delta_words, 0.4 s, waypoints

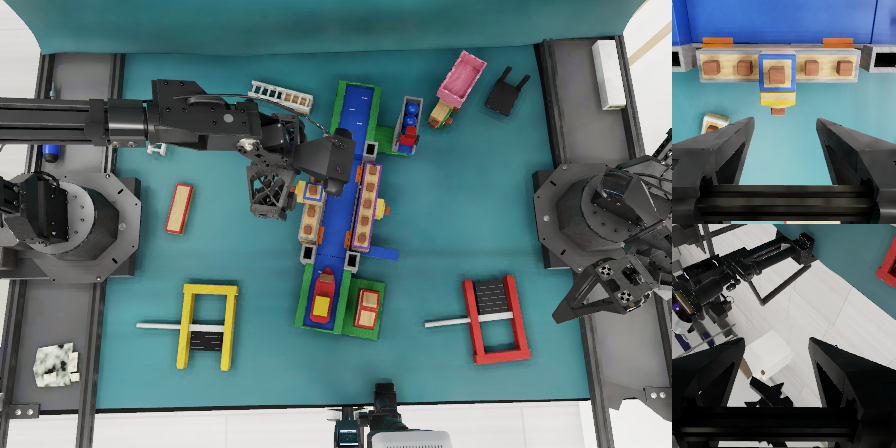R 291 539 3, -67 60 -44, 64 77 7, 49. L -73 660 204, 16 99 -3, -17 0 -99, 47. Camera 800, 0 98 21, 100 0 0

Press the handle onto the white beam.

R right 0 tipaway 0 open 1 L left 3 up 3 away 5 tipaway 0 open 2
